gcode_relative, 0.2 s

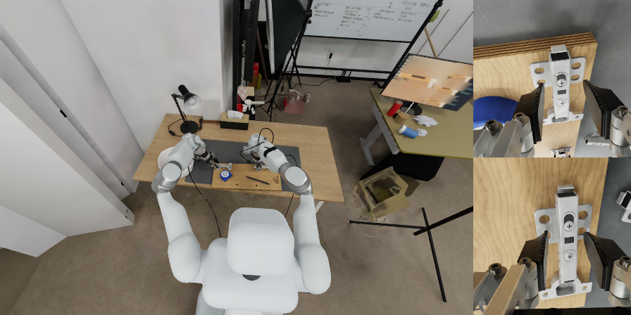R 690 -72 40, 17 -20 -97, 99 4 16, 34. L 680 219 45, 11 -51 -85, 99 5 10, 34. Camera -124 51 1162, 62 3 -79, 7 -100 2

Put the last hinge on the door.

T1 G91 G1 X0.2 Y0.0 Z0.0 A-0.1 B0.1 C0.0 S34.0
T2 G91 G1 X-0.4 Y-0.3 Z-0.2 A0.0 B0.0 C0.0 S33.9
